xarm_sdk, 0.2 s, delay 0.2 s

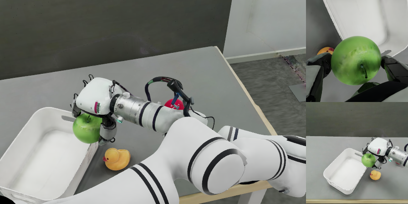R 341 155 150, 25 26 -93, 77 54 35, 77, tips 26 19 156, 24 123 165, 3 66 88, -17 69 82, -36 70 77. Camera -274 154 849, 67 -18 -72, -26 -96 0
arm.set_servo_cartesian([340.9, 154.9, 149.6, 159.4, -3.8, 126.3])
arm.set_gripper_position(691)
arm.move_thumb(26.0, 18.9, 156.4)
arm.move_index(24.0, 122.8, 165.4)
arm.move_middle(2.8, 66.0, 87.7)
arm.move_ring(-16.7, 68.7, 81.6)
arm.move_little(-36.4, 69.5, 76.9)

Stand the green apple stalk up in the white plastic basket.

arm.set_servo_cartesian([327.6, 220.2, 146.1, 159.0, -3.9, 131.4])
arm.set_gripper_position(306)
arm.move_thumb(26.1, 18.6, 156.4)
arm.move_index(24.2, 123.5, 165.4)
